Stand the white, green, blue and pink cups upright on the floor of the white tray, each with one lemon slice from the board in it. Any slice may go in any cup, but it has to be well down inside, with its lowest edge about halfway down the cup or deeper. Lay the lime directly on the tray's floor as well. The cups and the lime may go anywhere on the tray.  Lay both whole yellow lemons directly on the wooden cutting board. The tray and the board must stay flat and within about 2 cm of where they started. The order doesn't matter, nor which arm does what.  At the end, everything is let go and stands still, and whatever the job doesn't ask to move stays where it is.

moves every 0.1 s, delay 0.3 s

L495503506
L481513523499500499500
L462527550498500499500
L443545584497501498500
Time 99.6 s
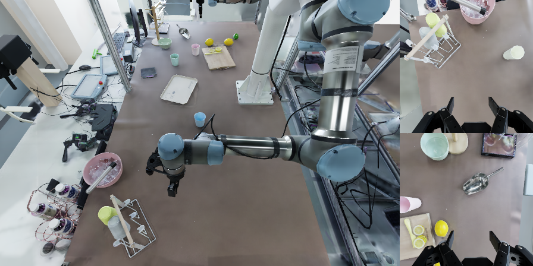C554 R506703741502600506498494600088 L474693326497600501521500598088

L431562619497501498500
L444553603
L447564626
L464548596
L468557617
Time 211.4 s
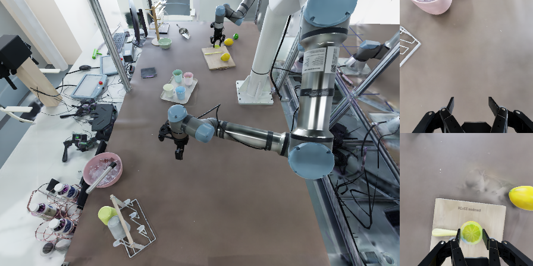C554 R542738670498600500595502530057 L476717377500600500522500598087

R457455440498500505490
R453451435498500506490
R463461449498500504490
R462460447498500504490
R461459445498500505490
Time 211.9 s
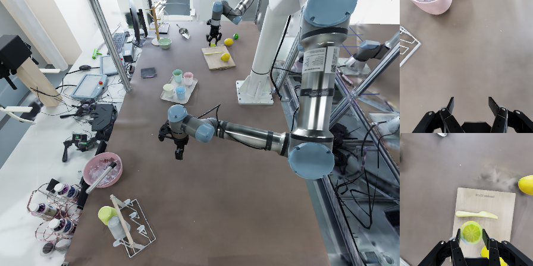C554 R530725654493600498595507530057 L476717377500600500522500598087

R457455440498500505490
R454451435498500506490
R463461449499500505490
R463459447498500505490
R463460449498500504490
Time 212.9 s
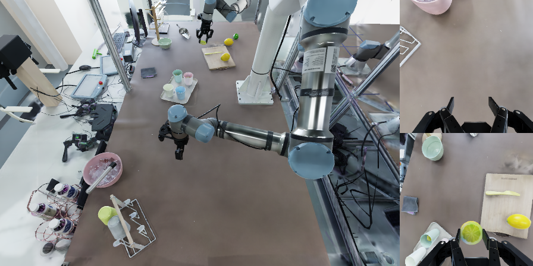C554 R507701622484599495594517530057 L476717377500600500522500598087

R486487483
R491492490
R494495494
R497497497
R498498498
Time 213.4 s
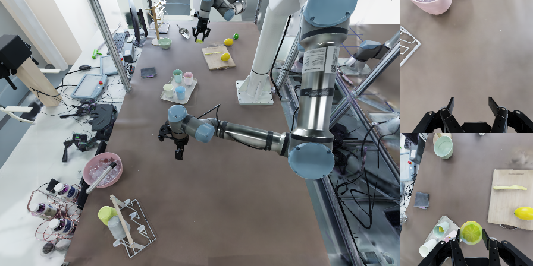C554 R500694612481598494593520530057 L476717377500600500522500598087

R498499498
hold
hold
hold
hold
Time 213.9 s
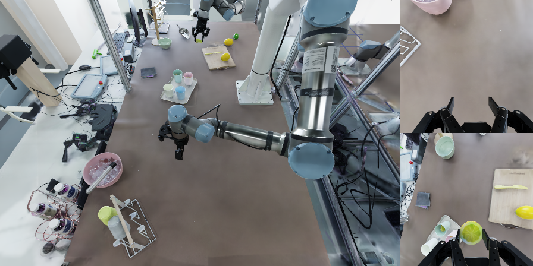C554 R499693611481598494593520530057 L476717377500600500522500598087

hold
R498502498
R490508492500500501490
R478516482500500502490
R463526468500500503490
R449535453499500504490
R436543439499500505490
R427549425499500506490
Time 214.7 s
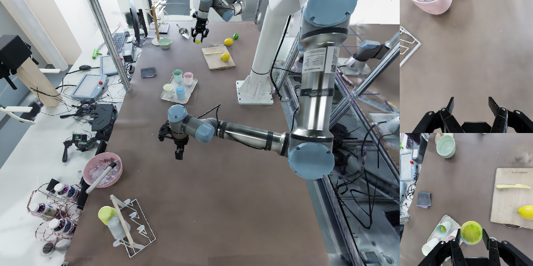C554 R497694609480598494593521530057 L476717377500600500522500598087

R420551413498499507490
R438540430499499506490
R436539422498499506490
R436538415498500506490
R432538403498500507490
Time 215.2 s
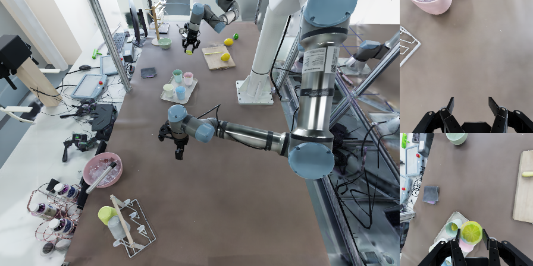C554 R478707591475597493592526529057 L476717377500600500522500598087

R431536393498500507490
R448526415498500506490
R453522414498500506490
R457518416498500506490
R460515413497500506490
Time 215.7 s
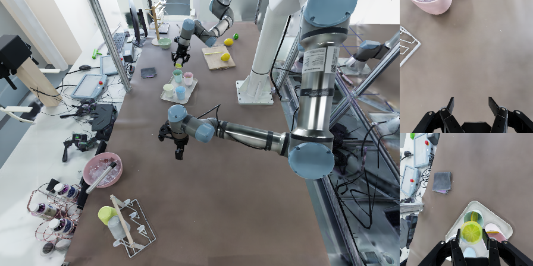C554 R457719565468594491590533529057 L476717377500600500522500598087

R463512414497500506490
R469508422497500505490
R476505435498500504490
R484502452498500503490
R491501468
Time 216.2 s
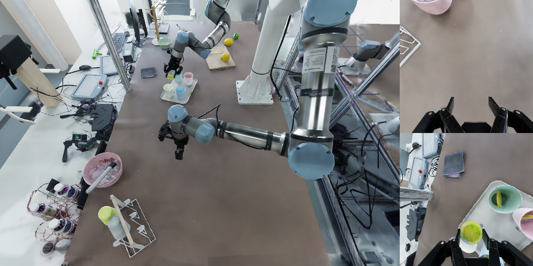C554 R444724540463592489588539528057 L476717377500600500522500598087

R495500481
R498500489
R500500494
R501500496
R501501497
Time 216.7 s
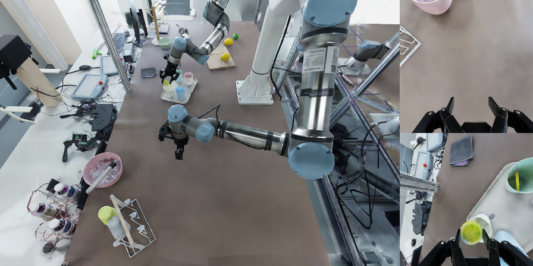C554 R439725526460591487586542527057 L476717377500600500522500598087

R501501498
hold
hold
hold
hold
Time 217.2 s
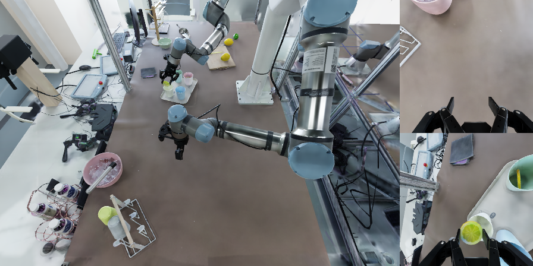C554 R439725525460591487586542527057 L476717377500600500522500598087

hold
R500502501
R499505500
R499510500
R500514501
R500517500
R500519500
R500519500
R500518500
R500514500
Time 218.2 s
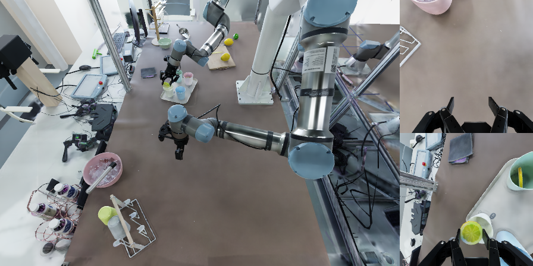C554 R439728525460591487586542527057 L476717377500600500522500598087

R500512500
R500508500
R500506500
R500504500500500500514
R500502500500500500508
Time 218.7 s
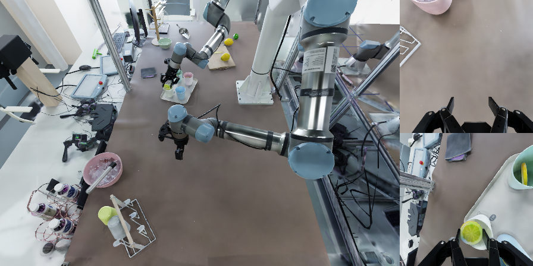C554 R439733525460591487586542527057 L476717377500600500522500598087

R500501500500500500508
R500500500500500500508
R500491500500500500508
R500482500
R504467505501498499523
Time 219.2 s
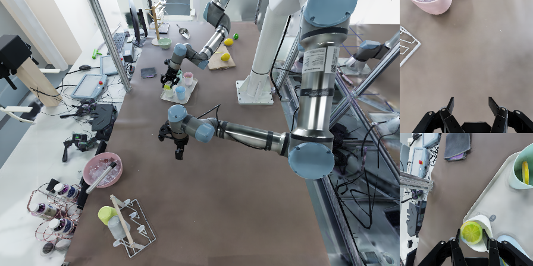C554 R439734525460591487586542527062 L476717377500600500522500598087

R508455512501497498523
R519450530502494497523
R530447545503492496523
R539447556503490496514
R533459548503492497500
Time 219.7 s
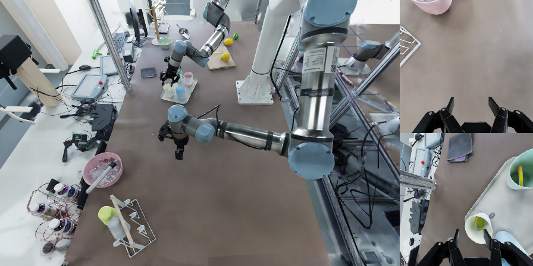C554 R440728525460591486586542529069 L476717377500600500522500598087

R536460552503491497500
R536461552503491497500
R538460555503490496500
R536463551502491496500
R532467546502492496500
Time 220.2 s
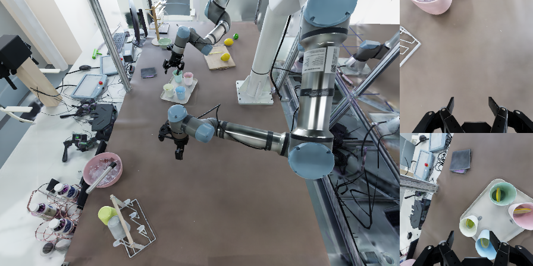C554 R450713538465593486585538537087 L476717377500600500522500598087

R525474537501494497500
R519481528501495498500
R512488519501497499500
R507493513
R503496508
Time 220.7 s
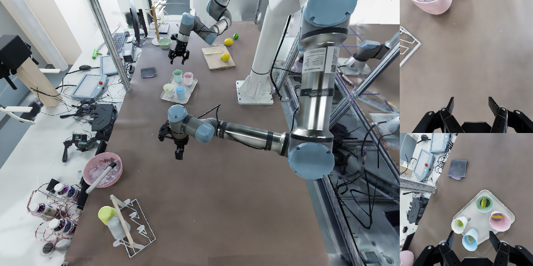C554 R460703551470594485582534546087 L476717377500600500522500598087

R501498506
R500499504
R500499504
R499500503
R499500502
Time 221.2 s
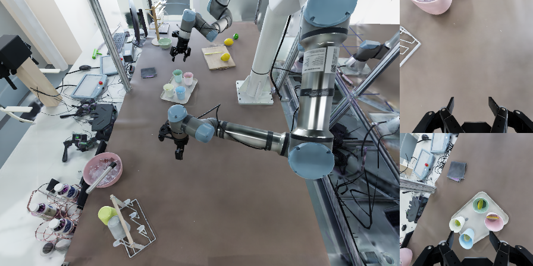C554 R462701555471594484581533548087 L476717377500600500522500598087

hold
hold
hold
hold
R502502505
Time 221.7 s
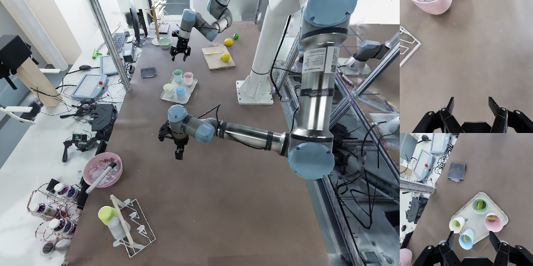C554 R462701556471594485581533548087 L476717377500600500522500598087

R508506519501498499500
R517512541502495498500
R529516566504491497500
R542520591505487495500
R556519613506484494500
R547514592505487495500
R558509602505486494500
R569503609505484494500
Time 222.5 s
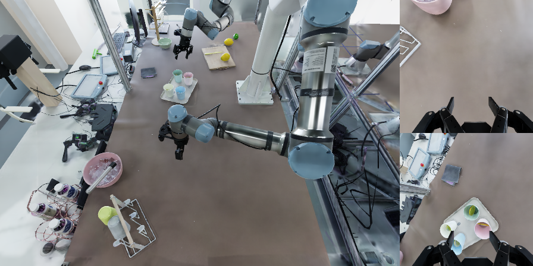C554 R468705570474596486579529554087 L476717377500600500522500598087

R558500587504487495500
R570493595504485494500
R580485597503484493500
R566486576502487494500
R575479579502486494500
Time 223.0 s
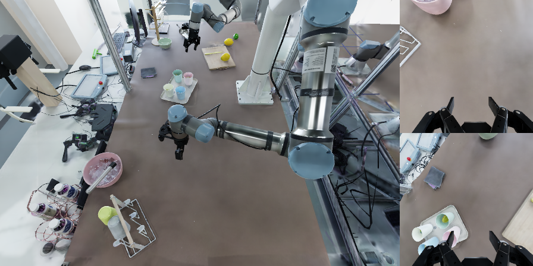C554 R485708601482598488572521567087 L476717377500600500522500598087

R579472575502485494500
R583467572501485494500
R582464565501485494500
R572466552500487495500
R555472537500490496500
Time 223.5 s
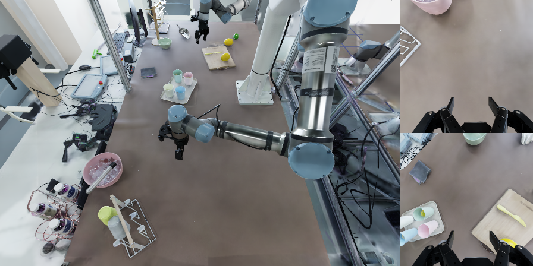C554 R507703627490599489562515577087 L476717377500600500522500598087

R536480523500494497500
R521488512500496498500
R511493506
R505497502
R502498501
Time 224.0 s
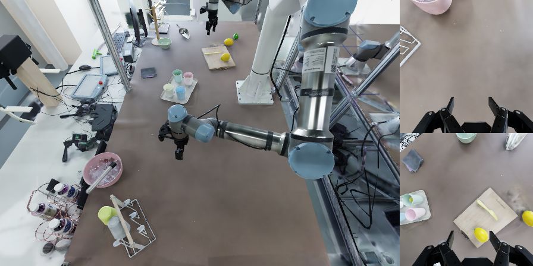C554 R526694642497599489553512584087 L476717377500600500522500598087

hold
hold
hold
hold
hold
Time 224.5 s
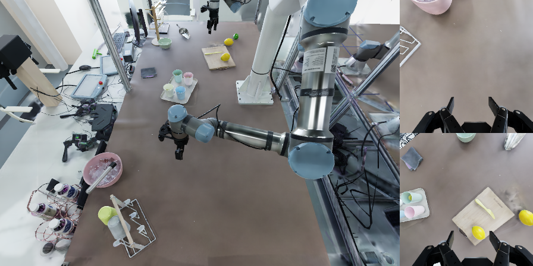C554 R528693643498599489552511585087 L476717377500600500522500598087

R501504501
R505515507500498500500
R511531515501496499500
R520551527502493497500
R531568541503490496500
R544581556504488495500
R557587571504485494500
R548568559503488495500
